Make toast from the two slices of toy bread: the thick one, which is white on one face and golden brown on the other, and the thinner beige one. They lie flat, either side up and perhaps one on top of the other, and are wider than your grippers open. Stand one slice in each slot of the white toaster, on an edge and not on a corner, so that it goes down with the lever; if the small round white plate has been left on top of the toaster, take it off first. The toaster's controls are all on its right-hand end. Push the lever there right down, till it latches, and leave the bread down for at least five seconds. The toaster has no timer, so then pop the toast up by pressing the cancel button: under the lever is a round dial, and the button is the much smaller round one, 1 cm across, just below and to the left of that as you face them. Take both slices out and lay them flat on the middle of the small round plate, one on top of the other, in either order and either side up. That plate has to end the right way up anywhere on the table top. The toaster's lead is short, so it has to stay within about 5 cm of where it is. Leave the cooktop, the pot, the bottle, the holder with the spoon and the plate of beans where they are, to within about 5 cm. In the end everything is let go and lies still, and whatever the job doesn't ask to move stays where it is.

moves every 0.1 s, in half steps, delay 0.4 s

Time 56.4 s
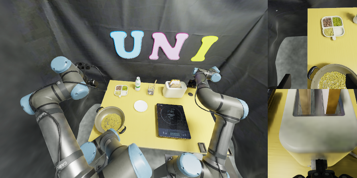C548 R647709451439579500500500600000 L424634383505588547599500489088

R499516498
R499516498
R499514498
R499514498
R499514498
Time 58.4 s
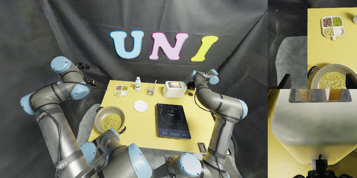C548 R647716450439579500500500600000 L424634383505588547599500489088

R499504498
R499504498
R499504498
R499504498
R499506498
R499508498
R499508498
R499508498
R499506498
R499506498
R499504498
R499504498
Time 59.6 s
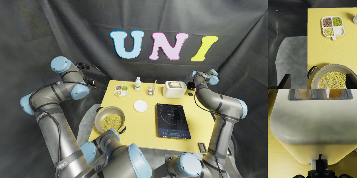C548 R647717450439579500500500600000 L424634383505588547599500489088

R499504498
R499504498
R499504498
R499506498
R499508498
R499508498
R499508498
R499508498
R499508498
R499508498
R499508498
R499508498
R499508498
R499508498
R508512490
R518516483
R525518477
R500500500
R500500500
R488492511
R501506496
hold
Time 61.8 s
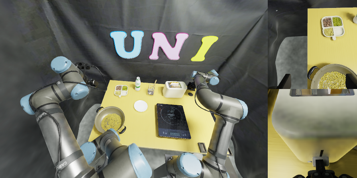C548 R649718449439579500500500600000 L424634383505588547599500489088

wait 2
R513498495
R522496488
R531494484
R529496484
R522496490
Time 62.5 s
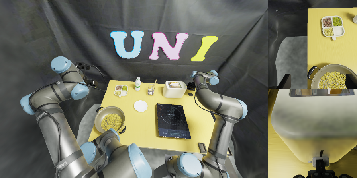C548 R648717450439579500500500600000 L424634383505588547599500489088

R508512492
R496524491
R491530490
R492522492
R492518494
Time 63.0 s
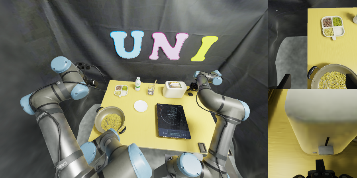C548 R654716447439579500500500600000 L424634383505588547599500489088

R492516494
R495510495
R496508499
R494510500
R494512500
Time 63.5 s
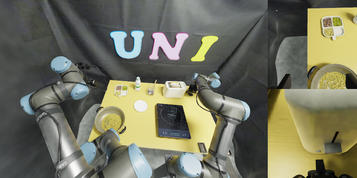C548 R653723445439579500500500600000 L424634383505588547599500489088

R494512500
R496508501
R494510502502502501500
R494512500
R496510499
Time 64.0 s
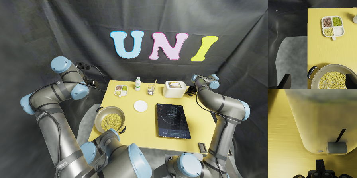C548 R652726444439579500500500600000 L424634383505588547599500489088

R498504501
R498504501
R498504501
R498504501
R496504501
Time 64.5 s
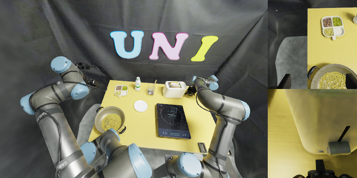C548 R651728444438579501501499600000 L424634383505588547599500489088

R496506499
R496508499
R496506501
R496506501
R496506501
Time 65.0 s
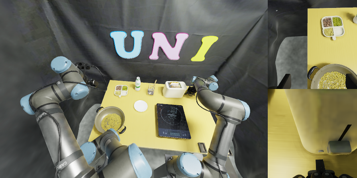C548 R651729444438579502501499600000 L424634383505588547599500489088

R496508501
R496506501
R496506501
R498506499
R498504501
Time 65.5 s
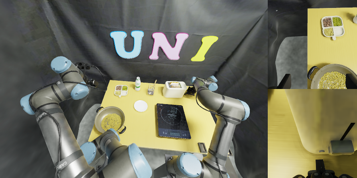C548 R650730444438579502501499600000 L424634383505588547599500489088

hold
hold
hold
hold
hold
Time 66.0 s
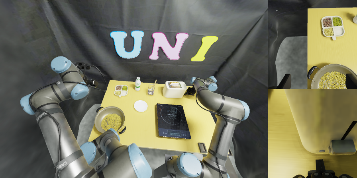C548 R650731444438579502501499600000 L424634383505588547599500489088

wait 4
R496500501
R494500500
R494500500
R496498499
R494494502
R494494500
R494496500
R496498499
R496498501
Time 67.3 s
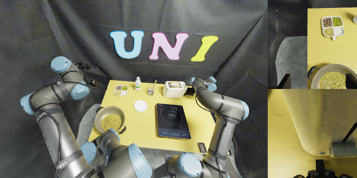C548 R649732444438579501501499600000 L424634383505588547599500489088

R496498499
R494496500
R494496500
R496496501
hold
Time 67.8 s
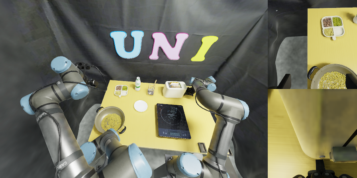C548 R648732444438579501501499600000 L424634383505588547599500489088

hold
hold
hold
hold
hold
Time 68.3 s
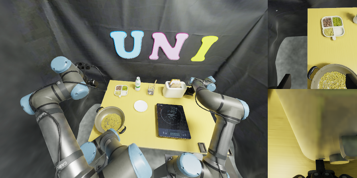C548 R647732444438579501501499600000 L424634383505588547599500489088

R528464497
R556428493
R574404474512492491500
R569410455523484484500
R561416441532476479500
R559416443532476479500
R540430456532478479540
